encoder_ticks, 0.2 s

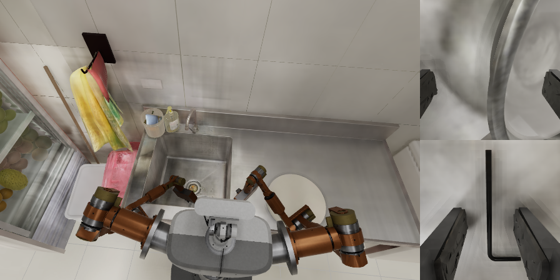R joints 123 -97 -114 -101 21 124 1, 277 -140 359, 1 0 -100, 76 -65 0, 26. L joints 65 101 -62 -46 -43 63 1, 340 178 56, -19 -40 -90, -38 -81 44, 60. Camera -187 35 1641, 56 3 -83, 9 -100 2
3446,942,755,894,2282,3463,2057,26,2787,3193,1341,1521,1563,2760,2055,60

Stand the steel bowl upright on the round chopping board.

3446,942,755,894,2283,3463,2057,24,2786,3194,1341,1517,1565,2763,2047,59
